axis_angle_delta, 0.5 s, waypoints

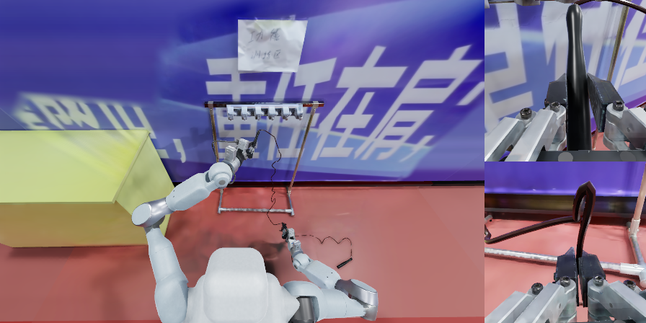R 494 -312 252, 94 19 -29, 20 -98 1, 3. L 647 -82 902, 83 -52 -20, -52 -85 6, 18. Camera -51 -17 1550, 66 0 -75, -1 -100 0

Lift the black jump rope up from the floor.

right position: 0.0 0.0 0.0; rotation: 0.16 0.76 0.63 0.1; gripper: 0.0
left position: 6.5 -1.0 -32.4; rotation: 0.54 0.84 0.09 17.2; gripper: 0.0
